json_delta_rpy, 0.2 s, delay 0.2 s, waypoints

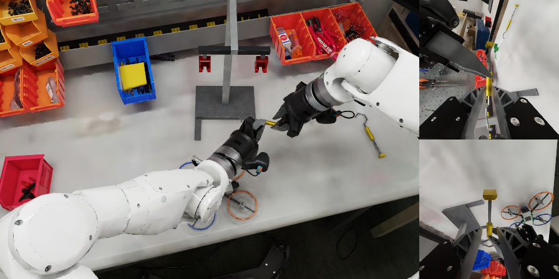R 492 -172 173, 22 39 -89, -88 48 0, 26. L 498 -144 161, 62 -73 -29, -27 15 -95, 11. Camera 85 87 916, 46 -10 -88, -22 -98 0

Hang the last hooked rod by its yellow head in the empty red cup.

{"right": {"position": {"x": -3.6, "y": -7.0, "z": 9.8}, "rotation": {"roll": -0.1, "pitch": 0.1, "yaw": -0.1}, "grip": 0.35}, "left": {"position": {"x": 0.0, "y": 0.0, "z": 2.0}, "rotation": {"roll": -0.3, "pitch": 0.0, "yaw": 0.2}, "grip": 0.00}}
